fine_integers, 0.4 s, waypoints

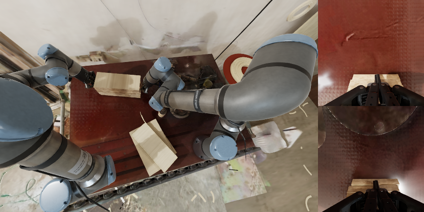R 479 -44 35, 10 35 -93, -96 27 0, 0. L 560 250 35, -9 -36 -93, 96 -26 1, 0. Camera 97 5 776, 30 -18 -94, -22 -97 11
47861,-4412,3548,-17108,22504,3237,43,56024,25020,3515,22898,17439,-4299,0

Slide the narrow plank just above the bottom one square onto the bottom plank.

47224,-4247,3682,-16704,22674,3250,4,56228,24373,3525,23222,17018,-4508,0
